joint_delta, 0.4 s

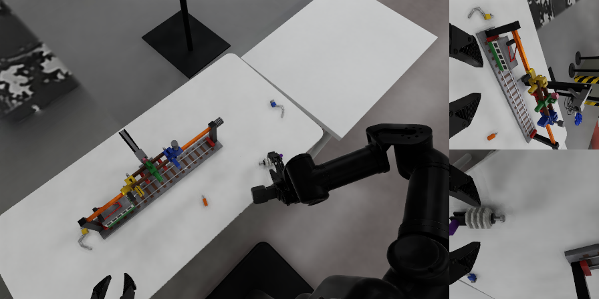R joints 139 -111 -98 -126 -56 70 -44, 383 -370 56, 60 -30 -74, 64 -36 67, 52. L joints -59 100 -83 -140 82 16 7, 409 227 272, 66 -49 -56, -59 -81 0, 35. Camera 242 6 1053, 28 -27 -92, -69 -72 0

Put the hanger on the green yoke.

R505506545534596430551501 L500500500500501501500501
